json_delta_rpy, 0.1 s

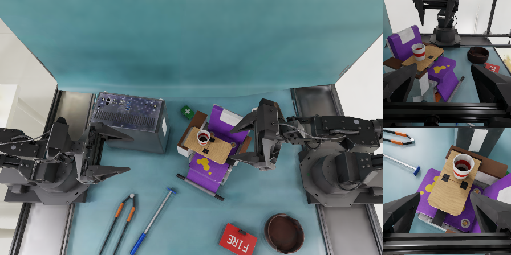R 36 -101 266, 7 78 -62, 100 -8 2, 66. L -2 182 293, 0 -100 -6, -100 0 0, 73. Camera -189 14 860, 42 1 -91, 1 -100 0

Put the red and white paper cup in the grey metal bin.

{"right": {"position": {"x": 6.7, "y": 9.9, "z": -4.3}, "rotation": {"roll": -4.6, "pitch": 0.8, "yaw": -0.9}, "grip": 0.88}}
